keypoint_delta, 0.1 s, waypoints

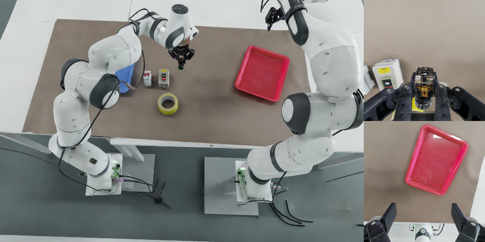R 435 756 713, 1 100 -3, 100 -1 -2, 88. L 16 1019 735, 3 100 -2, 100 -3 -9, 29. Camera 1142, 1 94 35, 100 -2 0

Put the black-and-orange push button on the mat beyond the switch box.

R500500500505500500496500500 L555506493464501508521498502
